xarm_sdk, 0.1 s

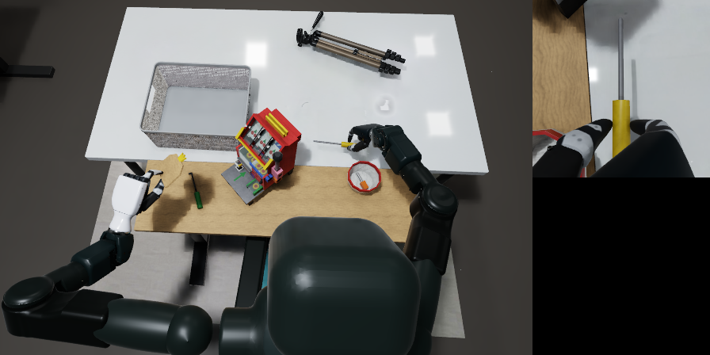R 599 -203 83, 6 45 -89, 99 -12 0, 17, tips -31 63 213, -23 97 206, -28 67 143, -46 80 131, -69 90 130. L 394 359 261, 74 -64 -21, 53 35 77, 5, tips 10 81 216, 3 109 212, 16 73 152, 34 84 140, 58 94 142. Camera 22 49 1137, 39 3 -92, 3 -100 -1
right.set_servo_cartesian([598.6, -203.2, 82.5, -180.0, -27.2, 82.9])
right.set_gripper_position(148)
right.move_thumb(-30.6, 62.8, 213.3)
right.move_index(-22.6, 97.3, 206.4)
right.move_middle(-27.9, 66.7, 143.1)
right.move_ring(-45.7, 79.9, 130.7)
right.move_little(-69.2, 89.8, 130.0)
left.set_servo_cartesian([394.3, 358.8, 261.5, 105.1, 36.8, 58.1])
left.set_gripper_position(40)
left.move_thumb(9.8, 81.5, 215.8)
left.move_index(3.0, 108.7, 212.2)
left.move_middle(15.7, 73.0, 152.4)
left.move_ring(34.1, 84.2, 140.4)
left.move_little(58.1, 94.3, 142.3)

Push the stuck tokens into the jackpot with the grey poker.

right.set_servo_cartesian([599.6, -203.3, 84.8, -179.9, -27.8, 82.6])
right.set_gripper_position(0)
left.set_servo_cartesian([382.4, 370.6, 243.2, 103.9, 32.1, 61.4])
left.set_gripper_position(0)
left.move_thumb(9.7, 81.0, 216.0)
left.move_index(2.9, 109.0, 212.3)
